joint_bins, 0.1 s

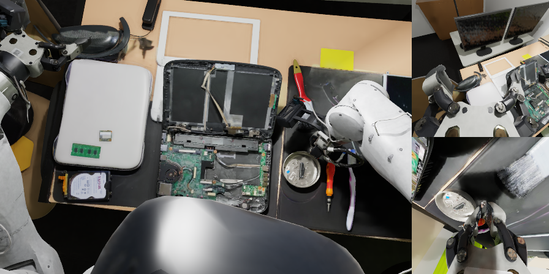R joints -10 -57 -15 -68 -10 -25 65, 420 -206 19, -15 7 -99, 89 -42 -17, 11. L joints 84 -85 -124 -127 50 -33 -62, 453 350 348, 93 -25 -26, -26 -97 0, 120. Camera 177 9 1024, 20 5 -98, 26 -97 0

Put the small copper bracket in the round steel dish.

127 127 128 130 128 127 127 23 128 128 128 128 128 128 128 255
